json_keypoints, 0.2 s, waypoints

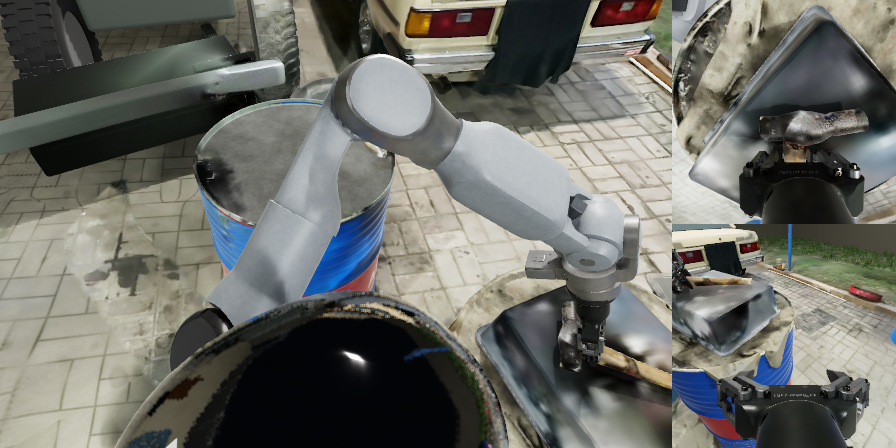R 297 -474 168, 77 30 -57, 36 -93 -1, 102. L 542 -23 141, 19 -35 -92, 87 50 -1, 32. Camera -20 -39 866, 37 54 -75, 83 -56 0
{"right": {"points": [205.0, -509.3, 236.6, 275.3, -416.9, 168.6, 318.6, -530.7, 167.5]}, "left": {"points": [519.3, 19.0, 250.9, 564.3, -10.0, 140.4, 519.5, -35.6, 141.0]}}

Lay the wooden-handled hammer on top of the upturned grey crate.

{"left": {"points": [523.5, 20.5, 247.1, 556.4, -16.5, 137.3, 539.1, -26.5, 137.3]}}
